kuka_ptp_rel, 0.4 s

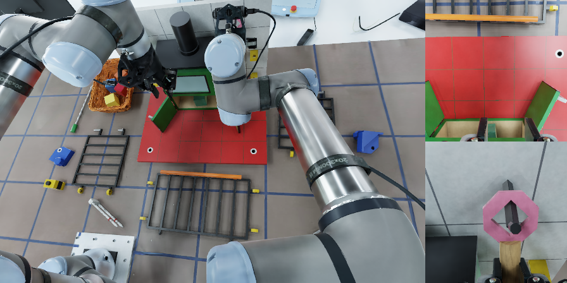R joints 101 -74 95 -163 -99 7, 723 -140 351, 78 -1 -63, 0 -100 1, 18. L joints -109 -105 -70 -96 91 -198, 527 64 366, 0 0 -100, -1 100 0, 38. Camera 160 -198 895, 37 18 -91, 7 -98 -16

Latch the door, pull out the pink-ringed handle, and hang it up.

R: PTP_REL {A1 -0.03, A2 -0.20, A3 -0.04, A4 0.50, A5 0.07, A6 0.05}
R: GRIP(45.8)
L: GRIP(37.8)
